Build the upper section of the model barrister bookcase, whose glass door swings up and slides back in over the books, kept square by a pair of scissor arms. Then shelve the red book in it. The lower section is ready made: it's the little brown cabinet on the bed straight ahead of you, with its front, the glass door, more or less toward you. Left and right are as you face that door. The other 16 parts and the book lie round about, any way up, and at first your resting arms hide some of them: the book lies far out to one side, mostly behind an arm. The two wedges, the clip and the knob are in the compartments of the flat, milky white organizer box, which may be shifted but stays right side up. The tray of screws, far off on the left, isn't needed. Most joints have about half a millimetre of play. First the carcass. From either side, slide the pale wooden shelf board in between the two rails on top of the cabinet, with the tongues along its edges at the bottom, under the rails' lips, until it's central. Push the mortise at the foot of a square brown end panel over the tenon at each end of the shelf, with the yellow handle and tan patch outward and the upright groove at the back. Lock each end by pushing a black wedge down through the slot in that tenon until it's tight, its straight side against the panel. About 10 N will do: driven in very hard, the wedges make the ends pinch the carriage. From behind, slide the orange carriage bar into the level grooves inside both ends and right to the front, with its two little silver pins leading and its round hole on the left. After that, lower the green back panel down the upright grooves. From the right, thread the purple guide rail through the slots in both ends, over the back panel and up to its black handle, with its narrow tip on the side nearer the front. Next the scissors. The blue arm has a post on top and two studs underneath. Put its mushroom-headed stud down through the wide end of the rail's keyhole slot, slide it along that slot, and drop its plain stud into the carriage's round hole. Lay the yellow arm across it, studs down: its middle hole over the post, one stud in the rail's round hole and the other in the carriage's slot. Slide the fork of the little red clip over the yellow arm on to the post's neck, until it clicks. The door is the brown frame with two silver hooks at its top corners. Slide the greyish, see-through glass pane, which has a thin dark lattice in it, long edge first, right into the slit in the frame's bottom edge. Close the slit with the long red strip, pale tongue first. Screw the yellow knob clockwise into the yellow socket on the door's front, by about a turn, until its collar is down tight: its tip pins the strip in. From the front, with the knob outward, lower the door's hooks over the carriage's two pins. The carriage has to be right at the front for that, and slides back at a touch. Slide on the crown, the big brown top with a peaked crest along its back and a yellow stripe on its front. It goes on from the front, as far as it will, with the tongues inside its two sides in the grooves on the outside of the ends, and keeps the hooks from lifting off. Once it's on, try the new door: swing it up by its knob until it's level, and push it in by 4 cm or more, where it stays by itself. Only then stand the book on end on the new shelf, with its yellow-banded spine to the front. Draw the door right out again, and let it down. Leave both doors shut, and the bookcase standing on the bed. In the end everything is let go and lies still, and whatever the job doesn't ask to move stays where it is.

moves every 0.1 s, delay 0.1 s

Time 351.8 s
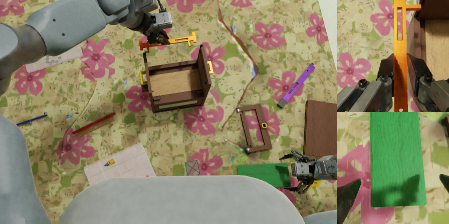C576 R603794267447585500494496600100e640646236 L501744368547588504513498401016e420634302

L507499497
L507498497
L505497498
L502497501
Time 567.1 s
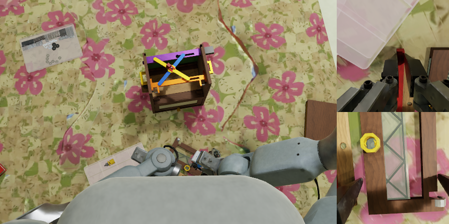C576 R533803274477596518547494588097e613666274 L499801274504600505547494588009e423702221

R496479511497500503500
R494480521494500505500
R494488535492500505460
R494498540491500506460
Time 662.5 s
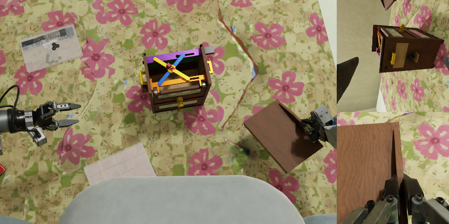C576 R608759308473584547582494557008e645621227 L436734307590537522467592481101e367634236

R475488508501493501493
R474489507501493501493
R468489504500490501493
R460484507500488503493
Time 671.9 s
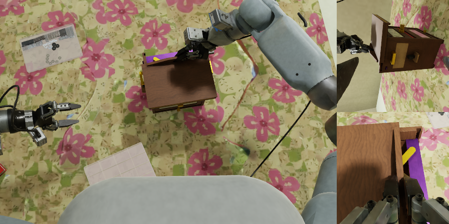C576 R506736353427568491485497599008e601667284 L436734307590537522467592481101e367634236

R498500514
R498500512
R499500509
R499500506
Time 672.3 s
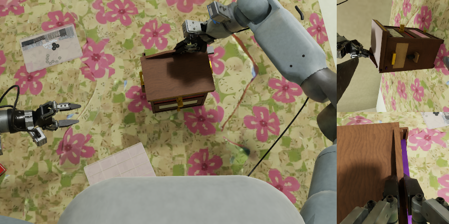C576 R505736358427568491485497599008e597666288 L436734307590537522467592481101e367634236

R499500505e498492507
R499500505e498491508
R500499507
R499499508
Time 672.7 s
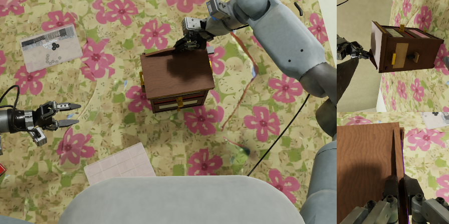C576 R505736360427568491485497599008e595664290 L436734307590537522467592481101e367634236

R499499507
R499499504
hold
hold
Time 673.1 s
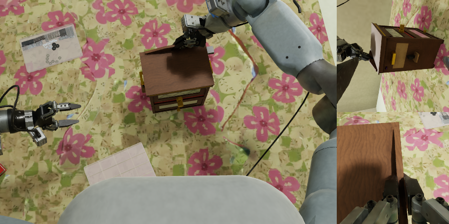C576 R505736362427568491485497599008e594663292 L436734307590537522467592481101e367634236

hold
R500499501500500500516
R500499501500500500516
R500500501500500500513
R501502499
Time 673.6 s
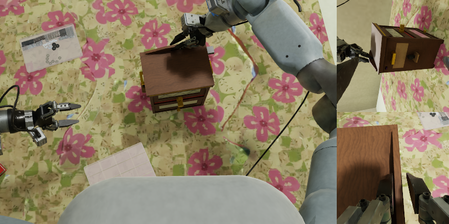C576 R504735362427568491485497599021e593663292 L436734307590537522467592481101e367634236

R501503498
R501503498
R501503498
R509495499 L491504497502501503500
R517486501 L482509494504501506500
R521481500503499500500 L471512492506501510500
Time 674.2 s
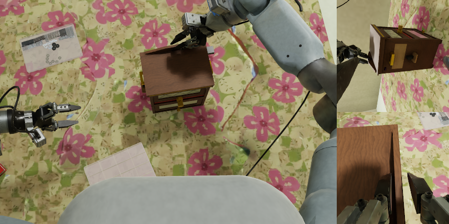C576 R506734362427568491485497599022e595662292 L435735306590539521464592483101e366633235

R518482498506497501500 L467515489506502512500
R512488496505497501500 L474512491505501509500
R512492489508496501523e525491487 L475511492505502509500
R514493481512494501523e534491478 L470515489506503511500
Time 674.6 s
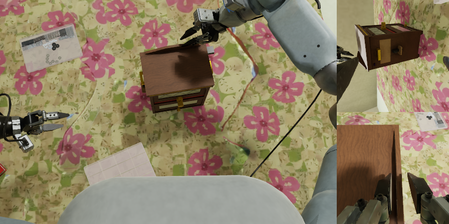C576 R513727362426567494482489598026e602660288 L423740303584550523451587492101e365630231

R516496479511494500515 L470513491505502510500
R511497477511494501500 L471514491504503511500
R511498474512493501500 L469516490505504512500
R511499476511494500500 L471512492505503510500
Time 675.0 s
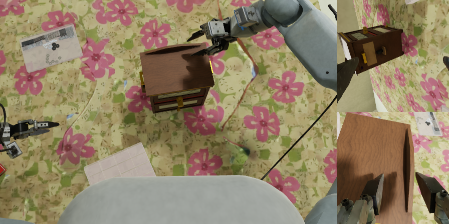C576 R519725355425567499475472593044e614657280 L412745299576561523438578501101e365627228

R509500476511494500500 L471513491505504510500
R509500473513494500500 L468516489505505512500
R509502475511495500500 L471514490504503510500
R508502473510494500500 L471513490503504510500
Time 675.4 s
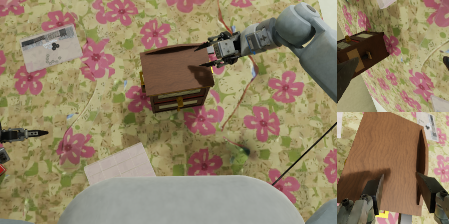C576 R525724347425566506468456584044e624654269 L400750296568570523427567511101e365625226

R509503473512493500500 L469516489503506512500
R509504475511494499500 L471514491503504510500
R507505474511495499500 L471514491503505510500
R508505472512494500500 L467517488503506512500
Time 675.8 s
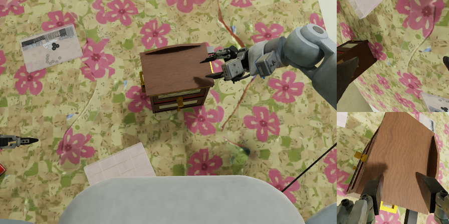C576 R529725338425565511461443572044e631651259 L389755292558578522419555519101e364624224

R509506473510494499500 L471514490503505510500
R508507474510495498500 L472514489502506509500
R508506472512494499500 L469516489502507511500
R507508472510494499500e509491475 L472515490501506510500
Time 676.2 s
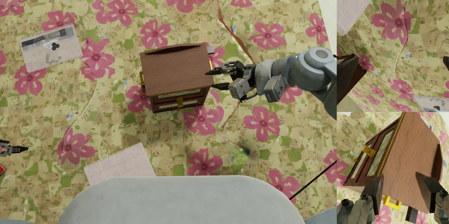C576 R533727330424563517455431557044e637646249 L377760288548586520414541530101e364623224

R507509472510495498500e508490476 L474515490501506509500
R507507473512495498500 L470518490501507511500
R508508474510495498500 L473516489501506510500
R507510474509495498500 L474516490500507509500
